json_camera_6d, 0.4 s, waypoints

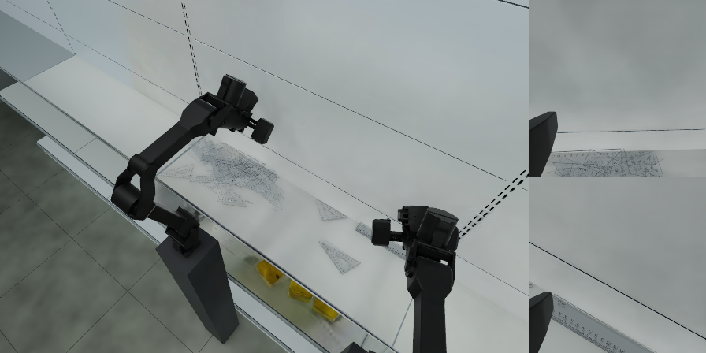R 367 120 833, 22 -28 93, 98 4 -22, 86. L -28 -163 970, 48 -8 87, 78 50 -38, 86. Camera 949, 0 -60 -80
{"right": {"position": [0.367, 0.120, 0.833], "rotation": [-0.019, -0.959, -0.282, 0.976, 0.044, -0.215], "gripper": 0.086}, "left": {"position": [-0.028, -0.163, 0.970], "rotation": [0.404, -0.865, -0.299, 0.780, 0.496, -0.382], "gripper": 0.086}}

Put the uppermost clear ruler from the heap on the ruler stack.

{"right": {"position": [0.255, 0.147, 0.877], "rotation": [-0.445, -0.792, -0.418, 0.891, -0.439, -0.116], "gripper": 0.086}, "left": {"position": [-0.028, -0.163, 0.970], "rotation": [0.404, -0.865, -0.299, 0.780, 0.496, -0.382], "gripper": 0.086}}
